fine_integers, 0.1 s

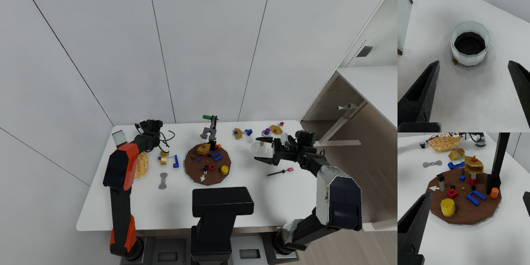R 311 -228 213, 31 95 -11, 95 -31 2, 91. L 515 313 73, 67 42 -61, 53 -84 0, 68. Camera -75 21 831, 62 0 -79, -3 -100 -2
31087,-22814,21282,-15210,-11272,-13848,9071,51484,31250,7265,-25154,-7268,-12305,6756

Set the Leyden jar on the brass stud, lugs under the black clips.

31088,-22813,21285,-15211,-11270,-13847,9128,52195,31461,6609,-25171,-7244,-12299,6824
